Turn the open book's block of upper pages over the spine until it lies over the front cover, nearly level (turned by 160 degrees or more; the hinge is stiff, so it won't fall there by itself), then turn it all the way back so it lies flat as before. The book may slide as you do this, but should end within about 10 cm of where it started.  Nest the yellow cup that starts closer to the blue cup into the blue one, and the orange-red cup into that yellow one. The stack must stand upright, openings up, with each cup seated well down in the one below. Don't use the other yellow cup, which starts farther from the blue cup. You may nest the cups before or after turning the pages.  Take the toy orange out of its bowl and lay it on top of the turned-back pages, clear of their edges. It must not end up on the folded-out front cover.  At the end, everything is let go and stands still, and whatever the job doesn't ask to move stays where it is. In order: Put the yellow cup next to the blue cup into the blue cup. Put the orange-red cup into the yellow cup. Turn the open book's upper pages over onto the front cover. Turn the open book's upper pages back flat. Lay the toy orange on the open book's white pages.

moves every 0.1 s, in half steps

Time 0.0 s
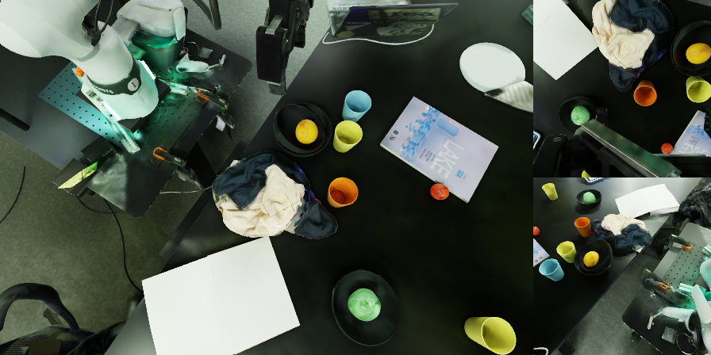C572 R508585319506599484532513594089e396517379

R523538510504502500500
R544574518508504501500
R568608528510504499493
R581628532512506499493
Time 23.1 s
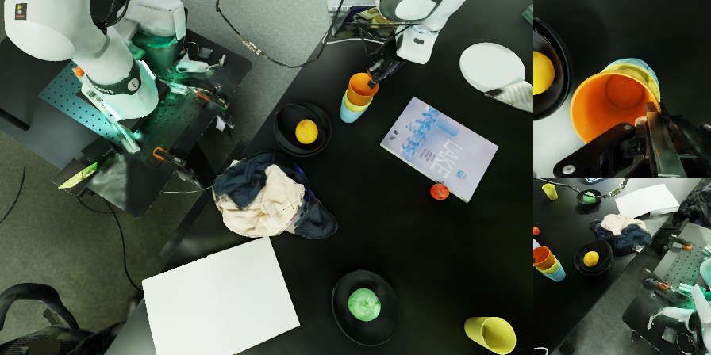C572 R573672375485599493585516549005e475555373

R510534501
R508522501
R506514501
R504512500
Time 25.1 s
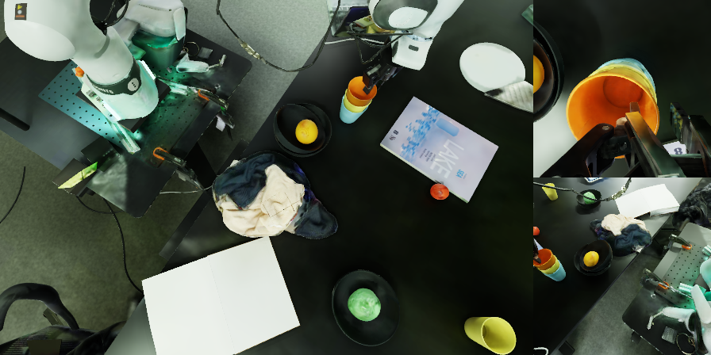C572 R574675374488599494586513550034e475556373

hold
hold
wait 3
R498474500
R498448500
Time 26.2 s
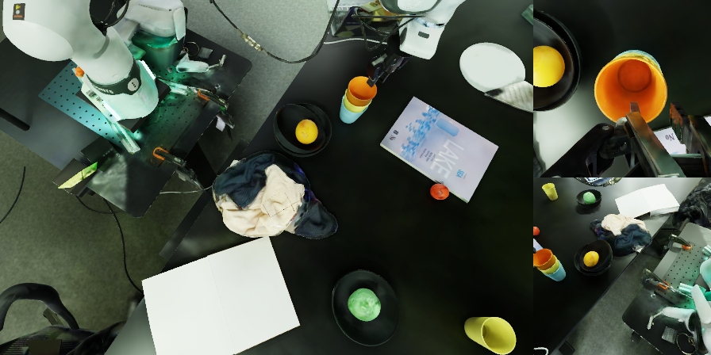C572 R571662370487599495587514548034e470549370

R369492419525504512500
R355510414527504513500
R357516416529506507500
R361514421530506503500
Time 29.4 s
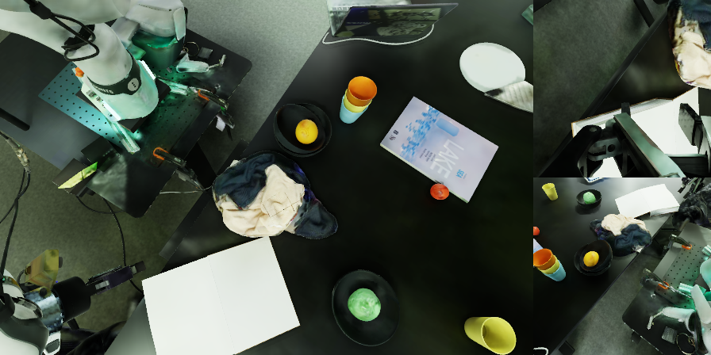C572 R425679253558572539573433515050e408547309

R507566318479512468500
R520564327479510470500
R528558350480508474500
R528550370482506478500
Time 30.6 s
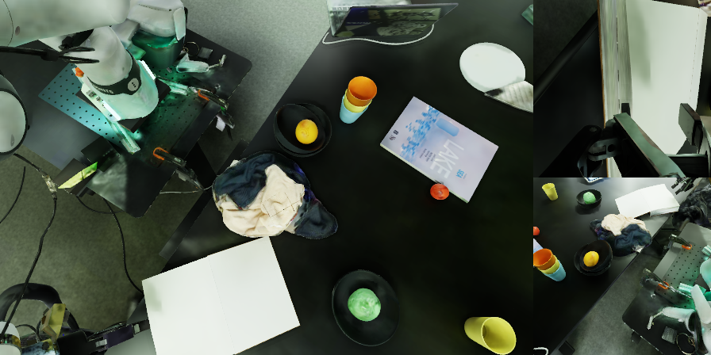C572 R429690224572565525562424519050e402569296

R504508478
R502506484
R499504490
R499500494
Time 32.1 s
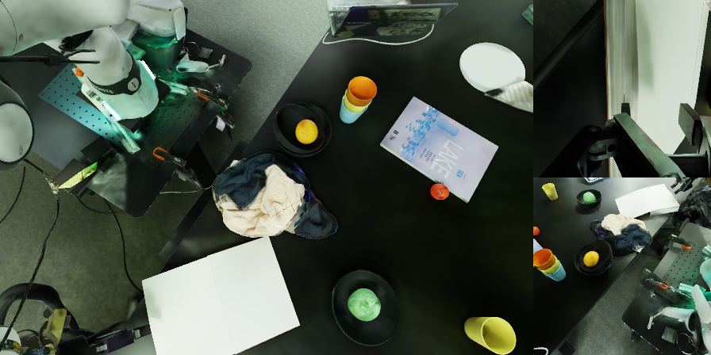C572 R429691221573563525560423520050e401573295

R516546503
R520560500500496502500
R526554498
R533542495
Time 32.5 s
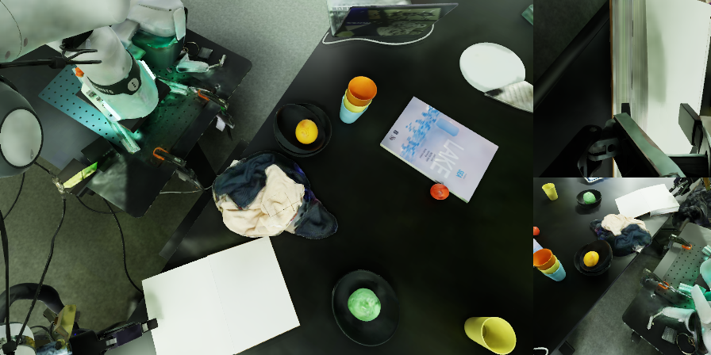C572 R432696224573563527560422520050e403576294

R533528491
R531516491
R525510490
R519506492
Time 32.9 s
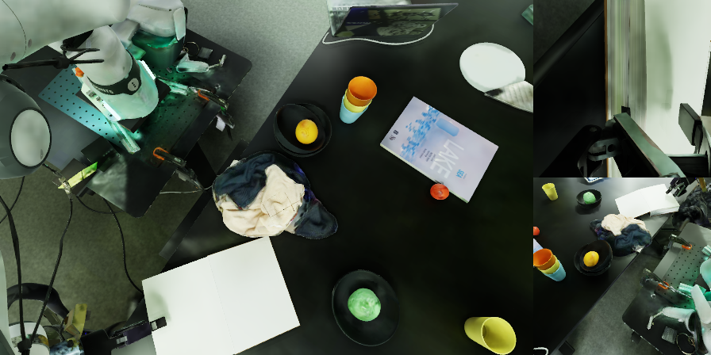C572 R436698224572563528559422521050e404576293

R515498493
R515488495
R516478498
R520468498
R522458498
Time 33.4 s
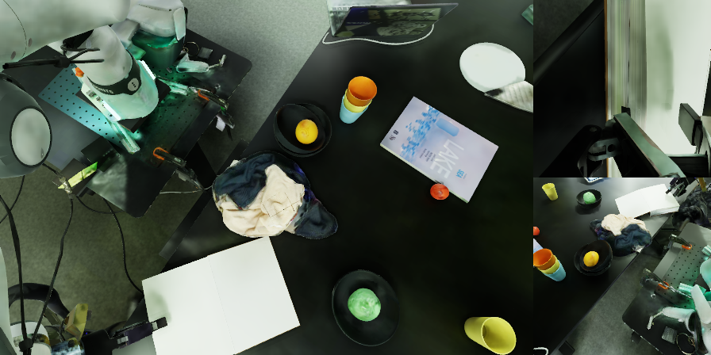C572 R436698224572564527560423522050e405576294

R524448500
R524452500
R522458500
R520468502
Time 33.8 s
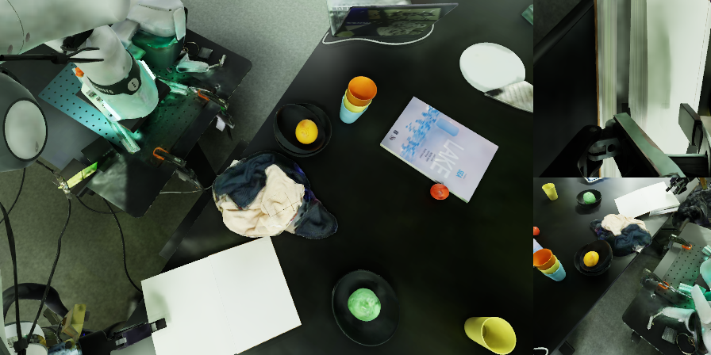C572 R437695224572564527560423522050e405573294

R520474502
R520478502
R520478502
R518478502
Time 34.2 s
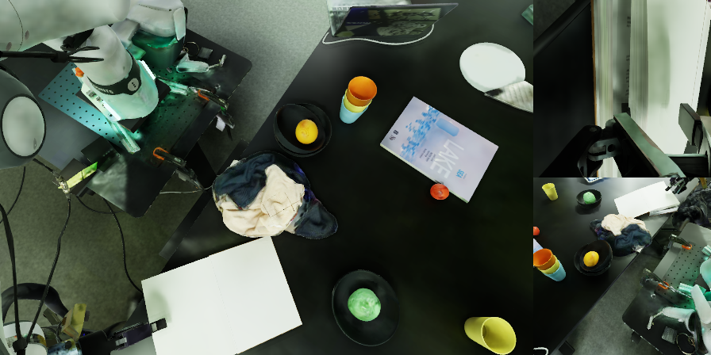C572 R438693224572564526560423522050e406572295

R516482502
R508488501
hold
R498502500
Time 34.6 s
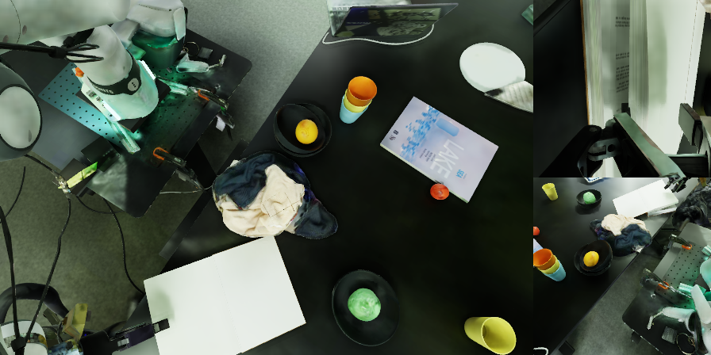C572 R440691224572564526560423522050e406569296

R496506500
R496506500
R496506500
R496506500
R496506500
R496506500
R496506500
R496506500
R506512501503500494500
R516520502503500490500
R518512502503500490500
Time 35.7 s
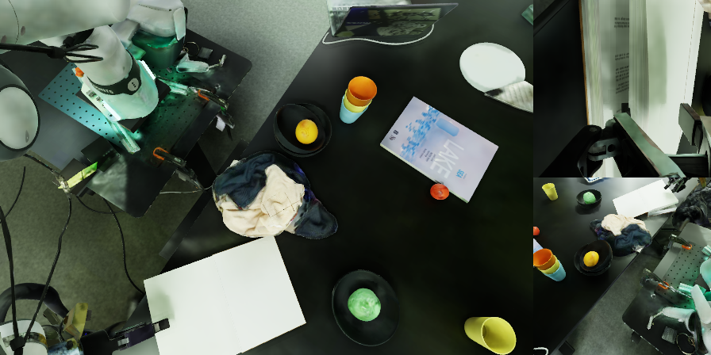C572 R440691224573563526559422520050e405570296

R518504500503498490500
R514490497501498494500
R513478493
R515464495
R516452496498500500500
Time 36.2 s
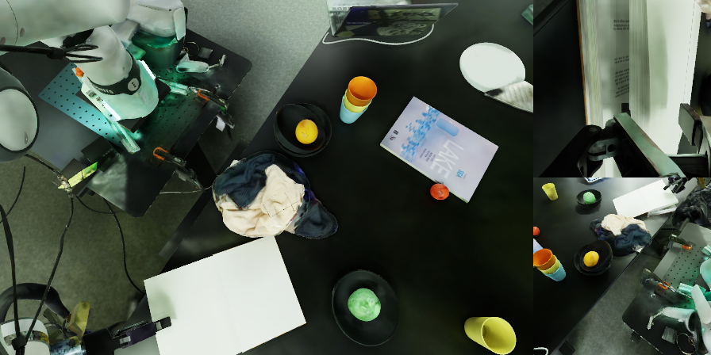C572 R441691225574562526559421520050e405569296

R524432496493502507500
R532416499488502517500
R542406502481506530500
R549402509476506542500
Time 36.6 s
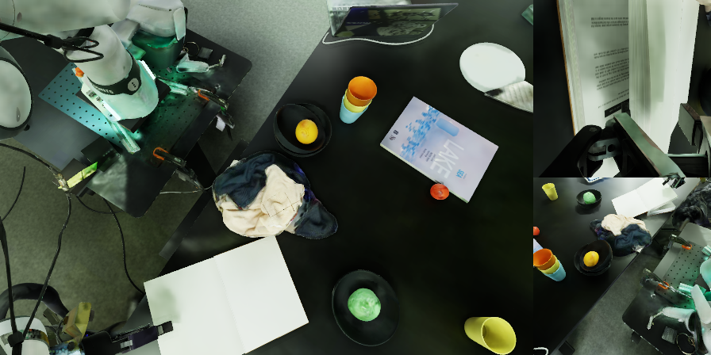C572 R444684223570568521565427522050e409561300

R553404517471506548500
R556404525469506549500
R557412532469506549500
R555418535469508549500
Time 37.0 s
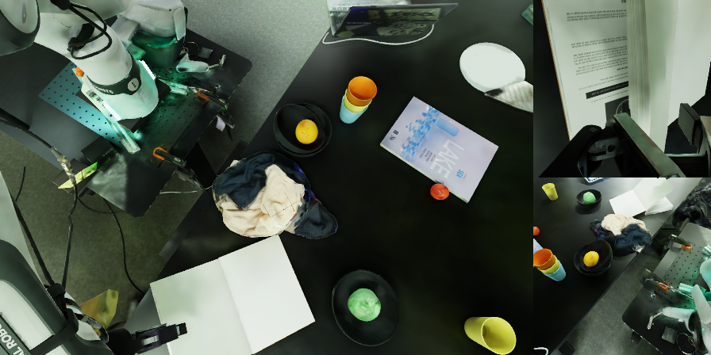C572 R453673223551586508581449529050e420545312

R559426536467508547500
R563430536464506545500
R571436539460506540500
R577442539458506536500
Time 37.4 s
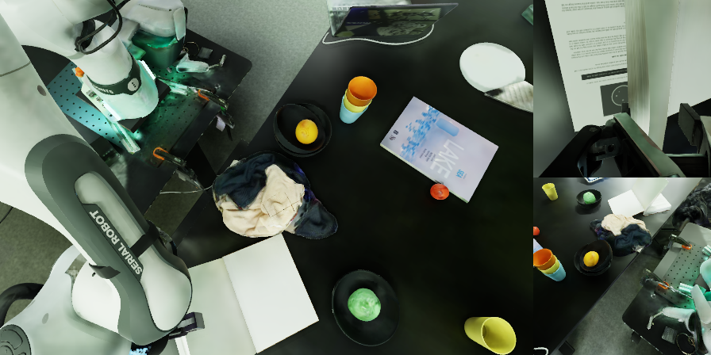C572 R463665227530595490591475532050e428535325

R583452540455504534500
R589462541455502532500
R563474532468500521500
R567488532468500521500
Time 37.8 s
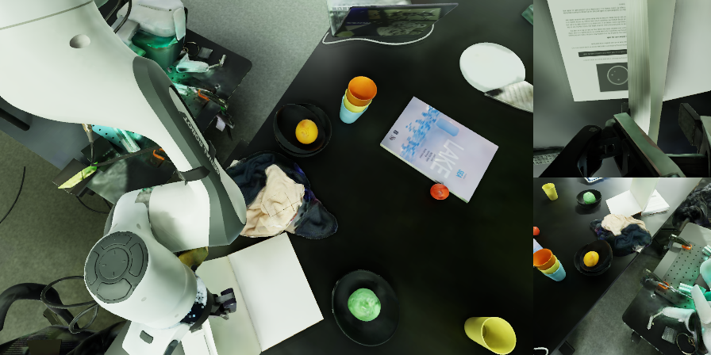C572 R475660231515594470594496533050e436532336

R570500529468498525500
R556506523474498522500
R570518525474496524508
R576530521475496528508
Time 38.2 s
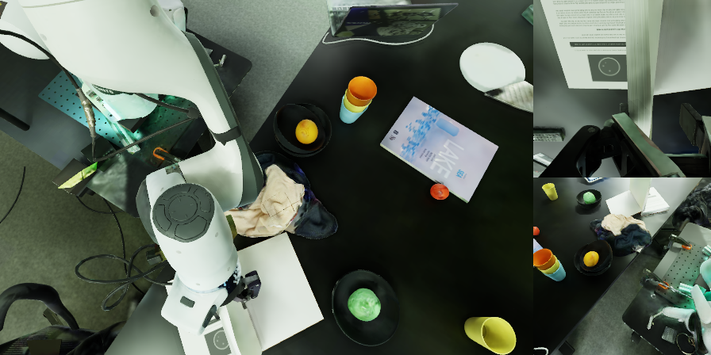C572 R483659236506591459594509533055e446533344

R563528510477496526506
R574534505481496528506
R579538497485498533506
R567530488487498529505
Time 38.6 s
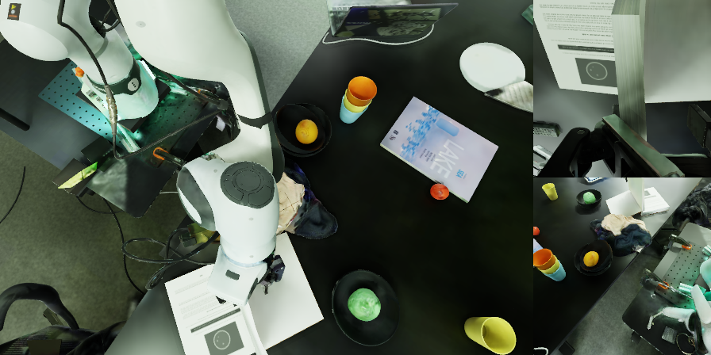C572 R492665241496589454592521533064e459540352

R572534485487500533506
R574542485489500535506
R560536482489500531505
R562546482495502536506
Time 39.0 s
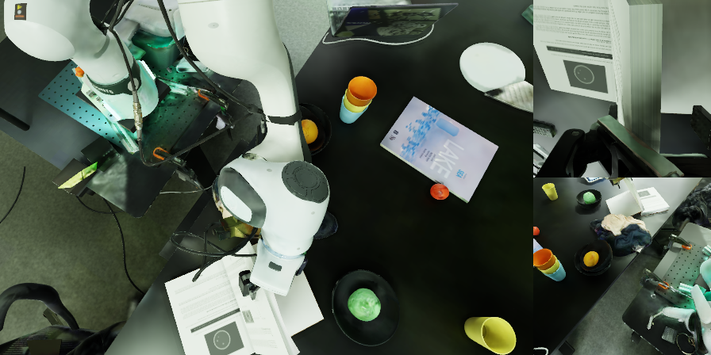C572 R501672243484587454589533531071e470550357

R562554482500504538506
R554544479501504534505
R560552482505506535505
R556558481509508537505
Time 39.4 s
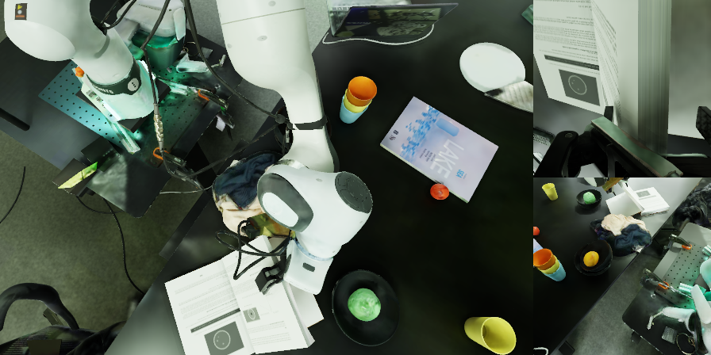C572 R507679246468586459584545529080e477561357

R550554479509508533500
R544552476507508533500
R536546475503506532500
R532542479503506532500
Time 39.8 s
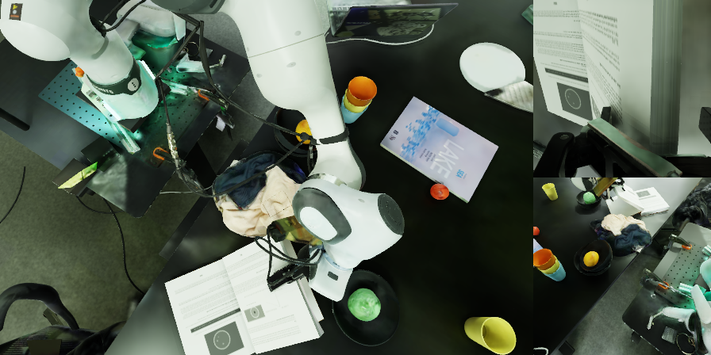C572 R510686246453582468578556527082e481573352

R530536481502504526500
R528532481500502522500
R524528482498500520500
R520526482498500518500
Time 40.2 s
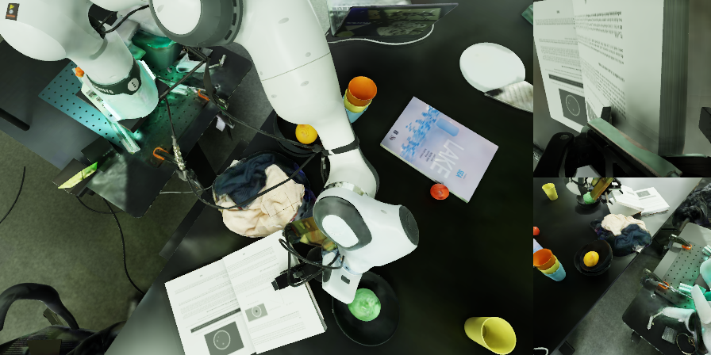C572 R511690247444577471574563525082e482583348

R518526484498500518500
R517526486500500516500
R515522485498500516500
R515516485499498512500
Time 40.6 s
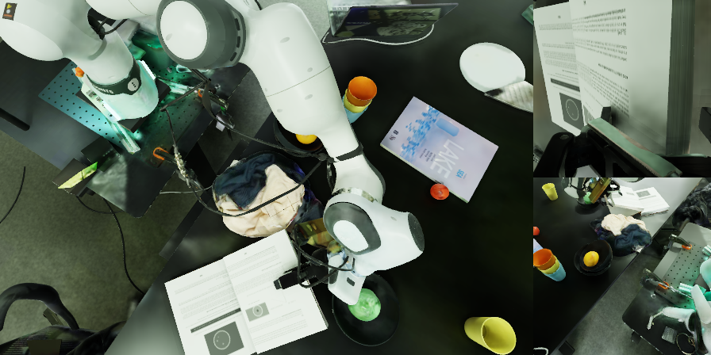C572 R512693247438574474570567524082e482590344

R515512485497496508500
R513506485497494506500
R513502487497494506500
R511500489498496504500
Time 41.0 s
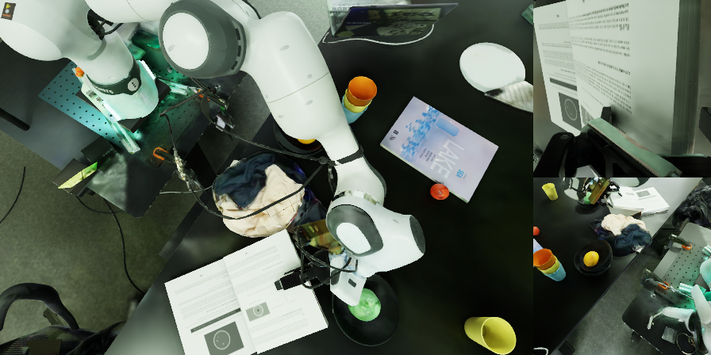C572 R512694246437573474569568524082e482593343

R511500489498496504500
R511500491498496504500
R511500493
R508500497
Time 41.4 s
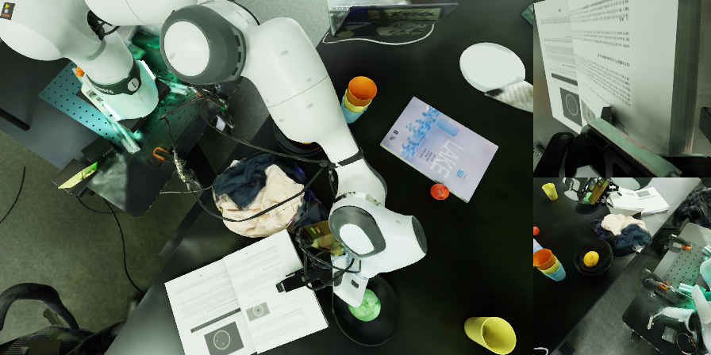C572 R513694245436572473567570524082e481595342

R506498499
R506498501
R504498502
hold
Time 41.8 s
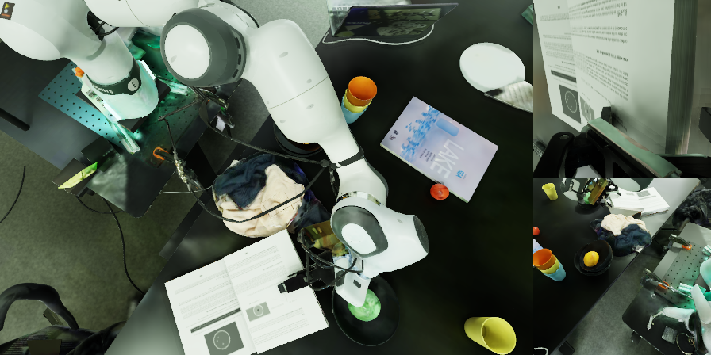C572 R514694245436571472567570524082e481596342

hold
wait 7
R492482503500496500500
R486466503500494500500
R482452500500492498500
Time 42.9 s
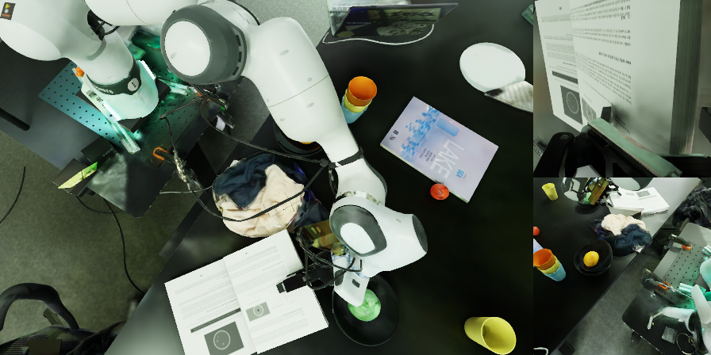C572 R513693245436571471567570524082e481594343

R476440498502490498500
R472442497502490498500
R470448495504492500500
R470452495504492500500
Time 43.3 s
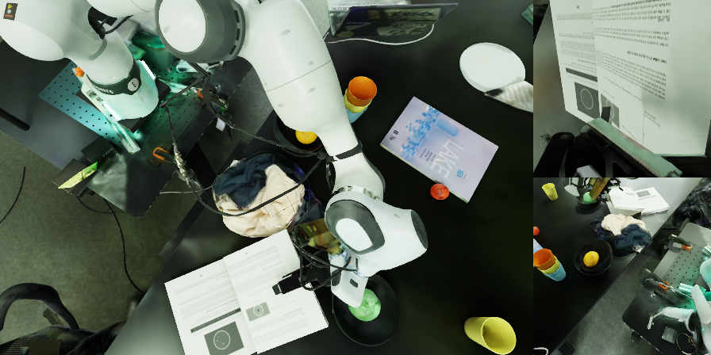C572 R510687244437571470567570525082e482587346

R471454491502492500500
R471448487500492498500
R467440485500490498500
R458424480498490498500
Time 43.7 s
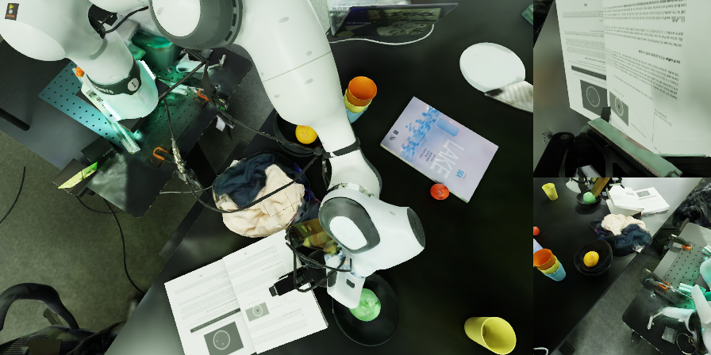C572 R508683244439572468568569526082e482582348

R452414475498488496500
R445408471497488494500
R439406470497488492500
R431406469495486491500
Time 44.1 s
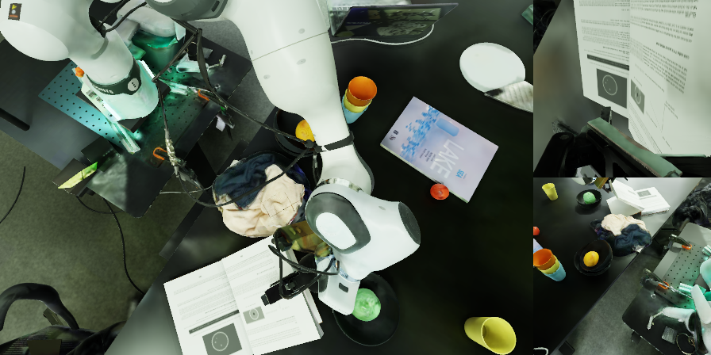C572 R504674239443573464569567526082e480573351

R424404471495486493500
R414406472493484493500
R406408471492484495500
R400418470492486495500
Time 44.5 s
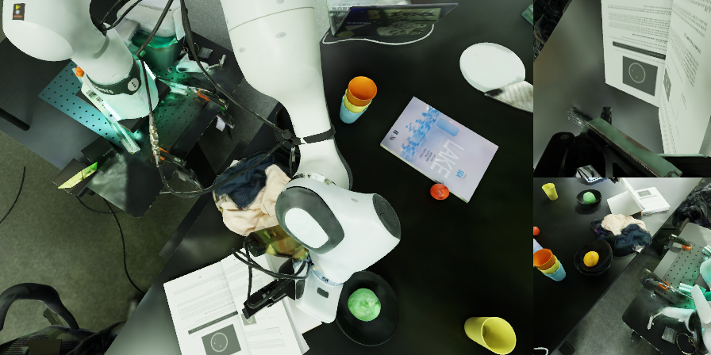C572 R494664234447573456570566526082e477562355

R396426470496488500500
R416440478498490500500
R414450476502492504500
R410456473501494506500
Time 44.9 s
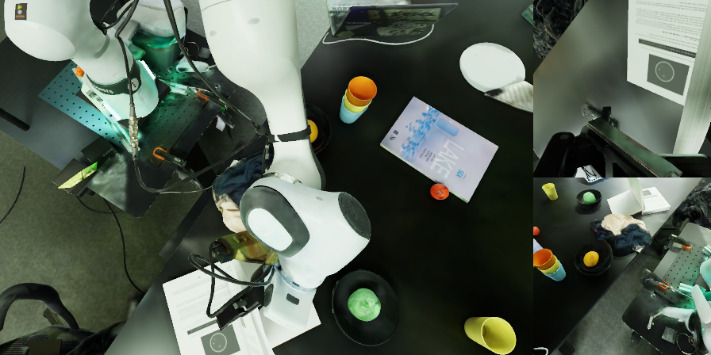C572 R483658231449572453570567526082e473556356

R422462477503496506500
R414474472504498504500
R409486467506498503500
R421492468506498503500
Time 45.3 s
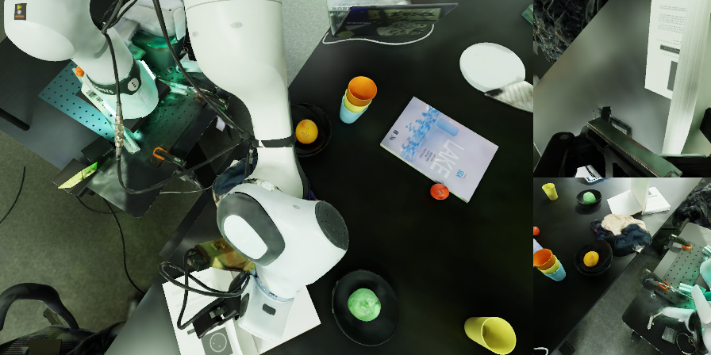C572 R473656227447571454569568525082e472554354

R415506466511498493507
R415518464516498483507
R425520467518498478505
R428536471521500470500
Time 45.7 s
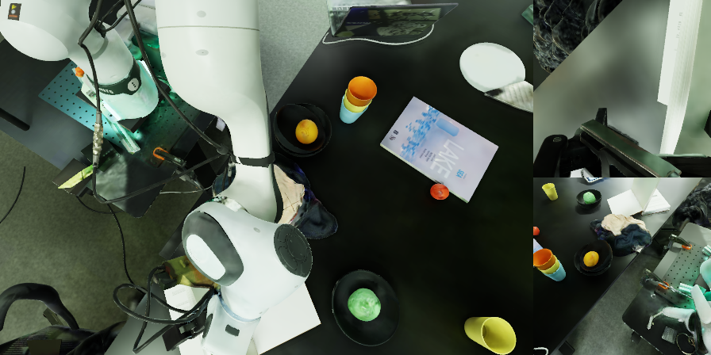C572 R461660223449575458572564528089e468552347

R432544472523500464500
R446540477521500464500
R450548481524500462500
R455556486526500460500
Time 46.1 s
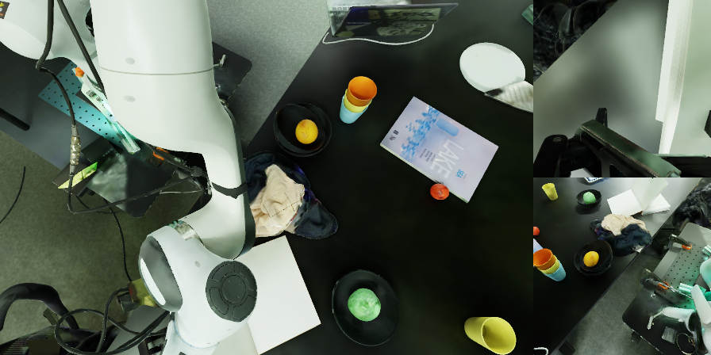C572 R452669220461586469582549531089e459549336

R465546489521498466500
R467552487523498464500
R471560487524498462500
R479548486519498468500
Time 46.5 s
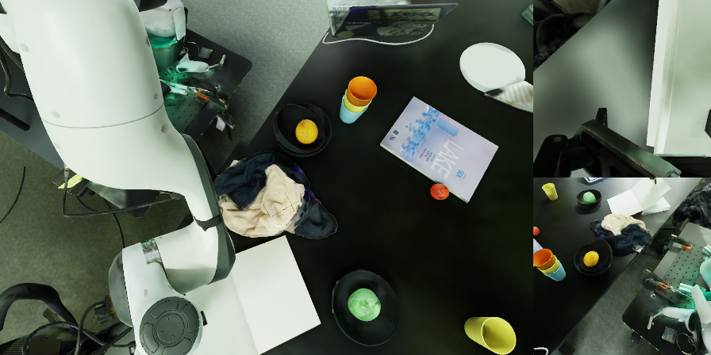C572 R447679220475595481589530535089e449548325

R478554482521498466500
R479560484523498466500
R485550485519498472500
R483554484519498474500
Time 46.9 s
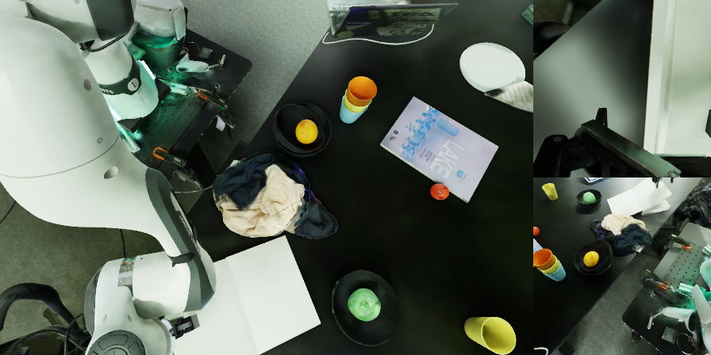C572 R444687220491599492592512536089e440550316

R485554485516498477500
R489554485516496481500
R489552485511496487500
R492548483507496493500
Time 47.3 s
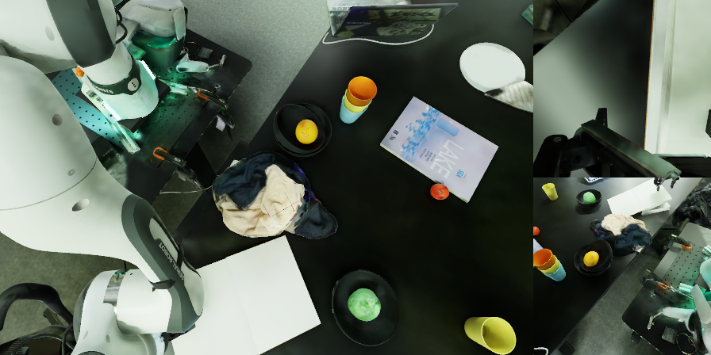C572 R442693220499600499593502536089e435553310

R493542485504496496500
R495530485
R495526485
R495524485
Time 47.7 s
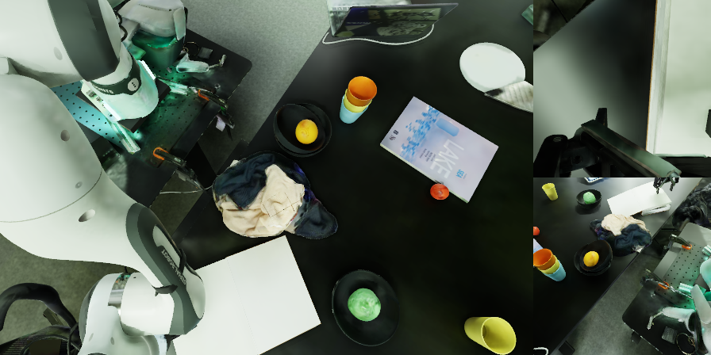C572 R442697220499600500593501537089e435556308

R493522485
R493524485
R491526485
R491524485
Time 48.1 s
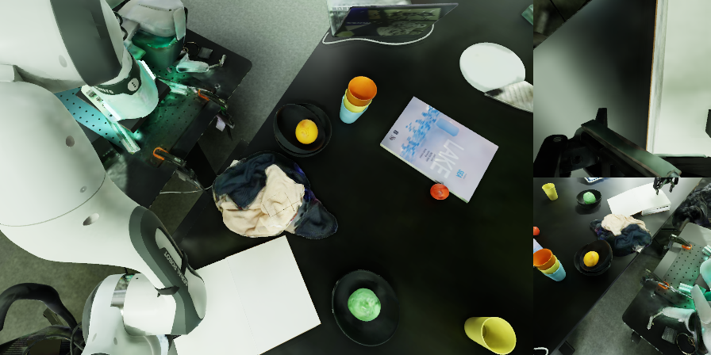C572 R442699220499600501593501537089e435557308

R491520485
R492516483
R492512483
R492510483
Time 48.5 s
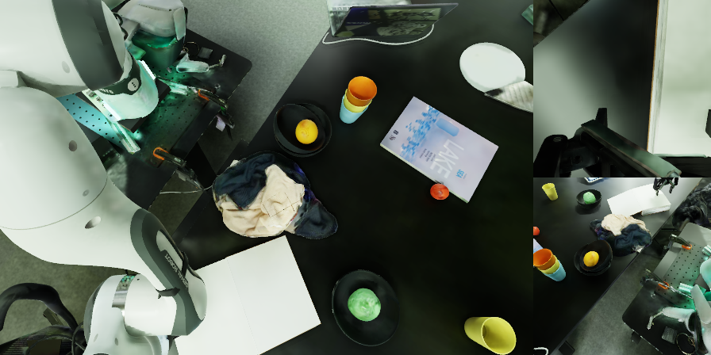C572 R442700220499600501593500537089e435559307

R493508485
R495508489
R497506494
R498506498
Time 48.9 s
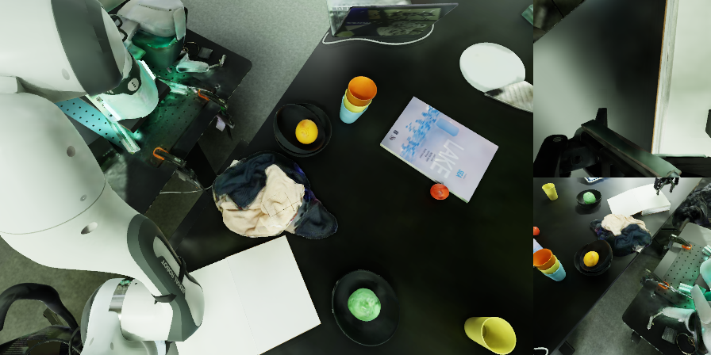C572 R441700218500600500592499538089e434559306

R500506500
R500506502
R500506502
R500506502
R500506502
R500506502
R500506502
R500506502
R500506502
R500470504500496502500
R501434506500492502500
R513396529500482502500
R525362557502472502500
